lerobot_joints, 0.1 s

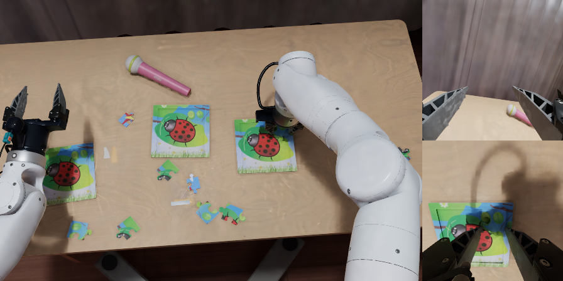R joints -6 -69 -40 -42 155 57 -29, 527 -232 18, -4 0 -100, -7 -100 0, 39. L joints 65 -34 -42 -82 -77 -23 3, 606 308 194, 99 -15 2, -15 -95 26, 83. Camera 90 -11 1091, 37 -4 -93, -10 -99 0
{"right_j1.pos": -5.5, "right_j2.pos": -68.6, "right_j3.pos": -40.3, "right_j4.pos": -42.3, "right_j5.pos": 154.9, "right_j6.pos": 57.2, "right_j7.pos": -28.7, "right_grip.pos": 47, "left_j1.pos": 65.3, "left_j2.pos": -33.7, "left_j3.pos": -42.3, "left_j4.pos": -82.3, "left_j5.pos": -76.6, "left_j6.pos": -22.9, "left_j7.pos": 3.3, "left_grip.pos": 100}

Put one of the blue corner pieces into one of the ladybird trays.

{"right_j1.pos": -6.0, "right_j2.pos": -69.1, "right_j3.pos": -40.3, "right_j4.pos": -41.0, "right_j5.pos": 154.9, "right_j6.pos": 58.1, "right_j7.pos": -28.4, "right_grip.pos": 63, "left_j1.pos": 65.3, "left_j2.pos": -33.7, "left_j3.pos": -42.3, "left_j4.pos": -82.3, "left_j5.pos": -76.6, "left_j6.pos": -22.9, "left_j7.pos": 3.3, "left_grip.pos": 100}
